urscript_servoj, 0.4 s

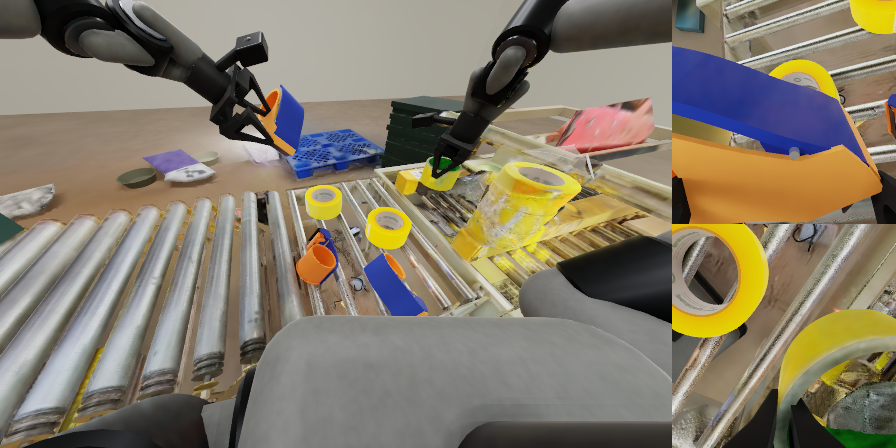R joints 11 146 58 -117 102 61 -46, 479 -191 194, 10 15 -98, 78 -63 -2, 5. L joints -106 75 -85 -97 52 5 -59, 483 202 291, 37 -59 -72, -93 -16 -34, 82. Torso joints 393. Base. Camera 60 61 417, 72 -2 -69, 0 -100 2
servoj([0.1844, 2.5503, 1.0115, -2.0475, 1.7809, 1.0638, -0.8099]) # right
rq_move(241) # right
servoj([-1.8554, 1.3066, -1.4820, -1.7007, 0.8990, 0.0801, -1.0313]) # left
rq_move(23) # left
set_torso([0.393])
set_base([0.000, 0.000, 0.0000])

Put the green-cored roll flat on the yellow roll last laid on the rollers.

servoj([0.1838, 2.5219, 1.0699, -2.1711, 1.7499, 0.9877, -0.8079]) # right
rq_move(250) # right
rq_move(134) # left
set_base([0.000, 0.000, 0.0002])
